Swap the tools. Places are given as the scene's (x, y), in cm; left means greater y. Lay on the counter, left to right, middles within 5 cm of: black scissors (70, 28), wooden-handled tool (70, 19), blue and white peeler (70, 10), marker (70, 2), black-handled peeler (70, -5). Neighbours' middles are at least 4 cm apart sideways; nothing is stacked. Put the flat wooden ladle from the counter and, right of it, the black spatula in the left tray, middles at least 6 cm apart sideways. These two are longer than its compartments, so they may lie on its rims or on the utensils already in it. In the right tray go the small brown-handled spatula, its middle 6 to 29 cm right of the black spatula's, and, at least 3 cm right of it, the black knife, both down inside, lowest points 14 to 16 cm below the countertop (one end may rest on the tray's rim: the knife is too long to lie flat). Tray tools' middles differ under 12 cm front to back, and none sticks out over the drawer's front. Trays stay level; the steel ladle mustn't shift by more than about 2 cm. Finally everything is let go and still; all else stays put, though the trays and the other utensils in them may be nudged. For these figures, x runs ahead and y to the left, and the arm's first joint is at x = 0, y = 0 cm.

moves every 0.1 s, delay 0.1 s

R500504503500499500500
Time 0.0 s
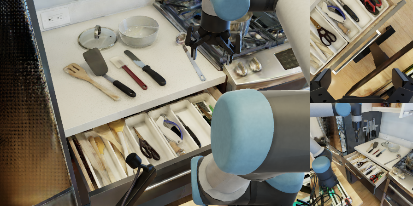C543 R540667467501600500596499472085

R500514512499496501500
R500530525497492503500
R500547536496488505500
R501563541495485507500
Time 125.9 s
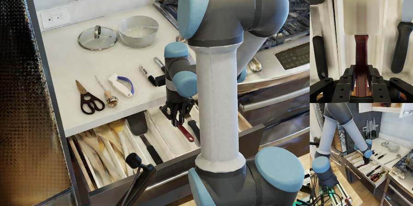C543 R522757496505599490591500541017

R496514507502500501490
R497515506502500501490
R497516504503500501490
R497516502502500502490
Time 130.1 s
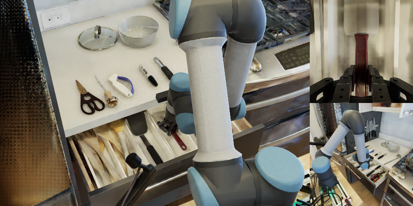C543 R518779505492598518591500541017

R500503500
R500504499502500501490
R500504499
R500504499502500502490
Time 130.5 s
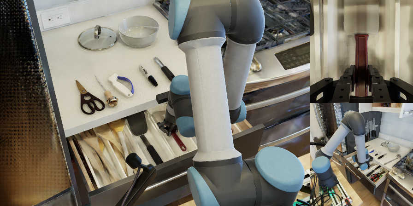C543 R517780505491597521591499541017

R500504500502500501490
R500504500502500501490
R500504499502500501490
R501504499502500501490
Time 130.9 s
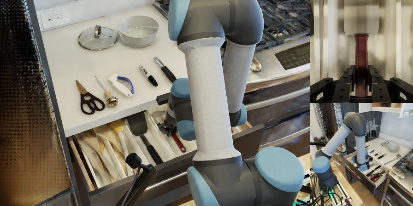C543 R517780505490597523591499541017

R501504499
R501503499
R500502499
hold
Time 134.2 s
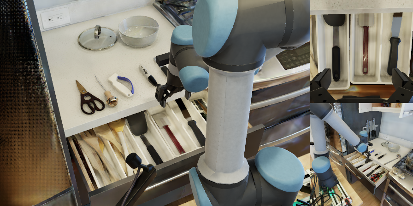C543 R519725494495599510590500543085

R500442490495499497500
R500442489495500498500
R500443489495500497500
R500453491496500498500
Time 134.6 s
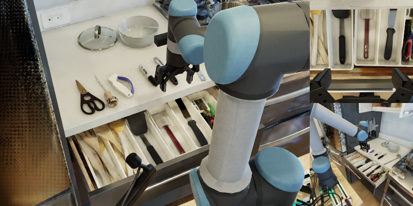C543 R519704489498600503590500543085

R500463494497499498500
R500481497
R499491500
hold
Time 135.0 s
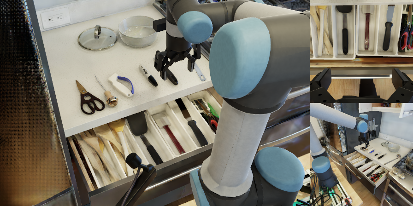C543 R519695488500600500590500544085

hold
hold
hold
hold
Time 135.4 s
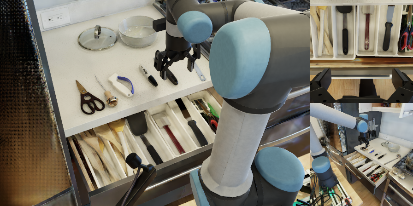C543 R519695488500600500590500544085

hold
hold
hold
hold
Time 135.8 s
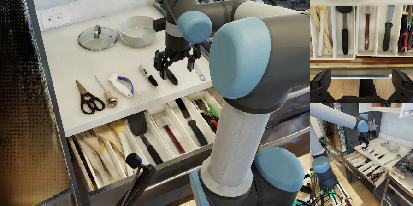C543 R519695488500600500590500544085

hold
hold
hold
hold
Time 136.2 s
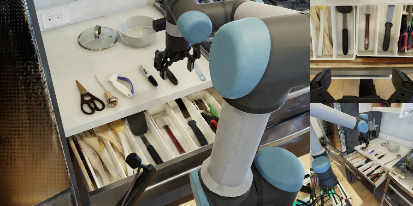C543 R519695488500600500590500544085

done
